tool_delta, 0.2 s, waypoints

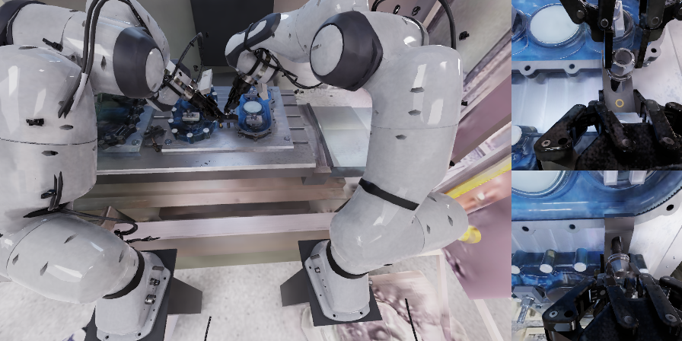R -101 573 752, -50 87 -5, 7 -1 -100, 26. L -136 624 749, 64 77 5, 7 0 -100, 41. Camera 683, 4 81 58, 100 -5 0

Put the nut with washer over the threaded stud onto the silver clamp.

R504500507500500500474 L498500501500500501460
